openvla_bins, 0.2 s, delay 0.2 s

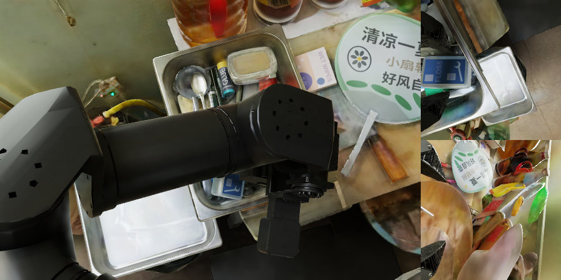R 678 -125 542, -50 -46 74, 80 -57 19, 92. L 40 68 721, -35 22 91, -93 -23 -30, 64. Camera 757, 1 -28 -96

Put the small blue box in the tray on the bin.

128 128 128 128 128 128 255 128 128 128 128 128 129 109
